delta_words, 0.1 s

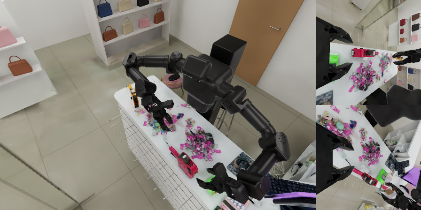R 85 999 678, 53 82 -22, -28 -7 -96, 64. L 259 1040 378, -44 71 55, 78 0 62, 79. Camera 1177, 0 75 66, 100 0 0

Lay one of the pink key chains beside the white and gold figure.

R left 3 down 10 away 20 ccw 5 tipleft 1 close 1 L right 0 tipaway 0 open 1
